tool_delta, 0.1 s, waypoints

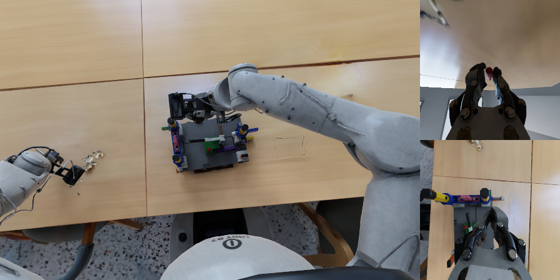R -82 675 227, -70 72 -4, -13 -8 99, 0. L -620 858 94, -35 91 21, -53 -1 -85, 14. Camera 909, 0 98 21, 100 0 0

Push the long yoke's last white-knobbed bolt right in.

R488528508496504501500 L515492492496500488486
